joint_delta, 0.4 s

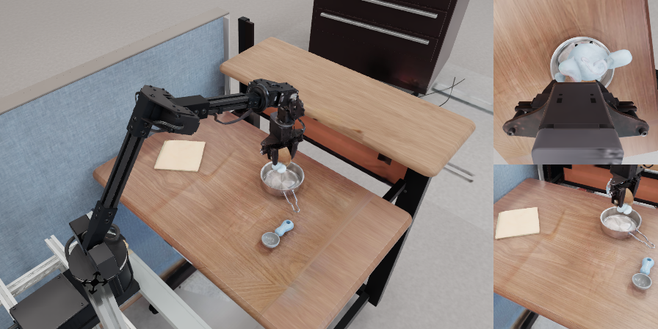R joints -8 34 -18 2 74 -80, 417 -56 91, -2 2 -100, 94 -33 -2, 33. Camera -138 -473 729, 53 49 -69, 68 -73 0

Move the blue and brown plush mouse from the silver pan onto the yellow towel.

R580428621499440566493
